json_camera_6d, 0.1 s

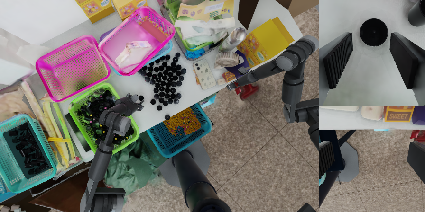R 375 -110 836, -1 7 100, 89 -46 4, 75. L -113 -36 933, 25 -23 94, 74 67 -3, 42. Camera 975, 0 -4 -100
{"right": {"position": [0.375, -0.110, 0.836], "rotation": [-0.464, -0.884, 0.054, 0.886, -0.462, 0.042], "gripper": 0.075}, "left": {"position": [-0.113, -0.036, 0.933], "rotation": [0.623, -0.703, -0.343, 0.741, 0.671, -0.031], "gripper": 0.042}}

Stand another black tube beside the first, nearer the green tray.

{"right": {"position": [0.375, -0.108, 0.838], "rotation": [-0.465, -0.884, 0.056, 0.885, -0.463, 0.042], "gripper": 0.075}, "left": {"position": [-0.115, -0.037, 0.919], "rotation": [0.624, -0.701, -0.345, 0.739, 0.673, -0.031], "gripper": 0.044}}
